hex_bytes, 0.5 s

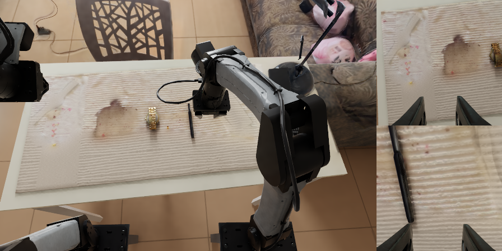R 91 645 347, -1 100 -1, 100 1 5, 44. L -285 405 274, -2 87 50, 100 0 3, 29. Camera 728, 4 90 43, 100 -5 0

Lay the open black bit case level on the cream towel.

76FADB7D07FA7FA8306F9800800800800800800B0A
